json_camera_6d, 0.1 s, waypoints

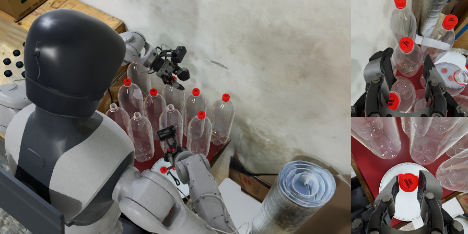R -18 132 1316, -31 -16 94, 90 -36 24, 29. L 34 -134 1300, 81 54 25, -36 77 -53, 43. Camera 1356, 0 -57 -82
{"right": {"position": [-0.018, 0.132, 1.316], "rotation": [-0.302, -0.917, -0.260, 0.900, -0.364, 0.238], "gripper": 0.029}, "left": {"position": [0.034, -0.134, 1.300], "rotation": [0.474, -0.337, -0.814, -0.356, 0.772, -0.527], "gripper": 0.043}}

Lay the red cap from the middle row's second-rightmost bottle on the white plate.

{"right": {"position": [-0.024, 0.164, 1.335], "rotation": [-0.290, -0.927, -0.237, 0.911, -0.344, 0.229], "gripper": 0.000}, "left": {"position": [0.043, -0.137, 1.309], "rotation": [0.467, -0.333, -0.819, -0.381, 0.761, -0.526], "gripper": 0.043}}
